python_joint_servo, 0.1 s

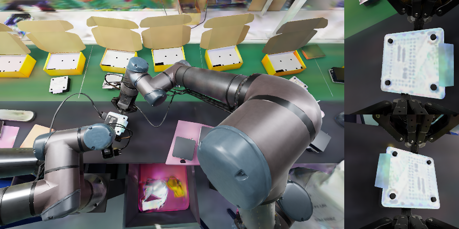R joints 129 -53 87 -129 -58 52, 369 267 68, -27 45 -85, 25 89 38, 0. L joints 16 -125 152 -102 -70 -238, 255 314 72, 26 33 -91, -25 -88 -39, 0. Camera 72 5 750, 39 0 -92, 0 -100 0
right.servo_j([2.255, -0.925, 1.525, -2.253, -1.018, 0.915])
right.gripper.move(0.000)
left.servo_j([0.274, -2.186, 2.654, -1.785, -1.214, -4.157])
left.gripper.move(0.000)

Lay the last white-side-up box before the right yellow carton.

right.servo_j([2.222, -0.963, 1.587, -2.280, -1.007, 0.920])
left.servo_j([0.292, -2.097, 2.627, -1.879, -1.188, -4.096])
